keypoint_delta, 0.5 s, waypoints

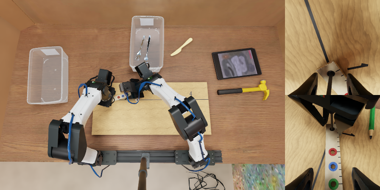R -106 859 183, -74 63 -21, -28 -1 96, 50. L -196 876 158, 0 100 -1, 27 0 96, 36. Camera 919, -2 98 20, 100 2 0

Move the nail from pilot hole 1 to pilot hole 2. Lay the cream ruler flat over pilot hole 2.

R502543502503499497505505488 L497499499490500464510501535
